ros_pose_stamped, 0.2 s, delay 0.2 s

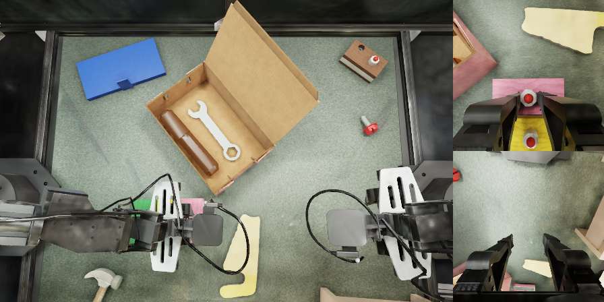R -18 -247 166, 1 1 -100, -99 -10 -1, 43. L -29 79 63, 1 -37 -93, -100 0 -1, 18. Camera -1 2 712, 18 1 -98, 1 -100 0
right_pose: {position: {x: -0.0178, y: -0.2468, z: 0.1663}, orientation: {x: -0.742, y: 0.670, z: 0.001, w: 0.006}}
right_gripper: {position: 0.0426}
left_pose: {position: {x: -0.0293, y: 0.0788, z: 0.0630}, orientation: {x: 0.695, y: -0.694, z: 0.137, w: 0.131}}
left_gripper: {position: 0.0178}

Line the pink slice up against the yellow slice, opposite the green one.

right_pose: {position: {x: -0.0178, y: -0.2470, z: 0.1664}, orientation: {x: -0.743, y: 0.670, z: 0.001, w: 0.005}}
right_gripper: {position: 0.0419}
left_pose: {position: {x: -0.0304, y: 0.0797, z: 0.0585}, orientation: {x: 0.696, y: -0.693, z: 0.136, w: 0.130}}
left_gripper: {position: 0.0000}
